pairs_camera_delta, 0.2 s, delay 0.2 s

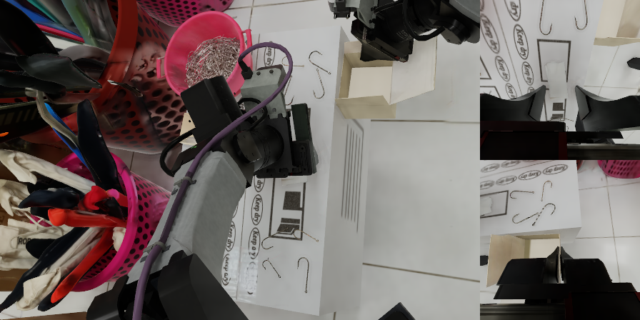R 208 -176 773, -52 13 84, 19 -94 27, 2. L 85 -5 743, 49 -20 85, 86 -4 -50, 65. Camera 697, -46 -21 -86

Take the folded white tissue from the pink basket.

R: position x=-2 y=+0 z=-1 rotation rx=+0.1 ry=-0.5 rz=-0.3 grip=-2 | L: position x=-10 y=+6 z=-10 rotation rx=-13.6 ry=-1.8 rz=+3.9 grip=+1
